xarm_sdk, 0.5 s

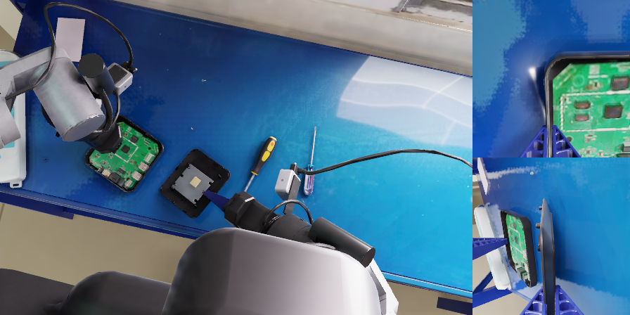R 229 75 45, 39 77 -51, -23 -45 -86, 8. L 290 297 20, 0 0 -100, -39 -92 0, 6. Camera 129 8 1139, 16 3 -99, 21 -98 0
right.set_servo_cartesian([229.3, 75.1, 45.4, -120.4, -0.2, -27.1])
right.set_gripper_position(65)
left.set_servo_cartesian([290.1, 296.8, 20.3, -179.8, 0.1, -23.0])
left.set_gripper_position(47)

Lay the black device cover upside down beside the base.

right.set_servo_cartesian([227.3, 74.2, 25.1, -121.2, 0.0, -26.8])
right.set_gripper_position(0)
left.set_gripper_position(0)
